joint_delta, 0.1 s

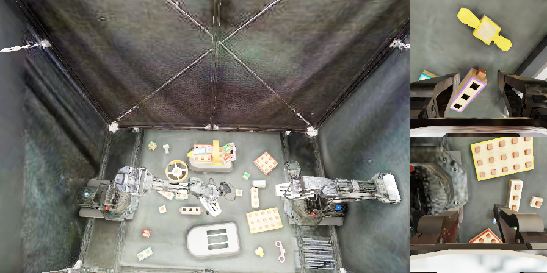R joints -2 -45 45 0 89 88, 1 -334 197, -1 0 -100, 0 100 0, 45. L joints 0 27 -4 -6 74 -34, -27 31 67, -9 12 -99, -82 -57 0, 52. Camera -219 19 1228, 44 2 -90, 3 -100 0

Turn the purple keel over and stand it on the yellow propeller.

R500500500500500500501 L481482511514514590501
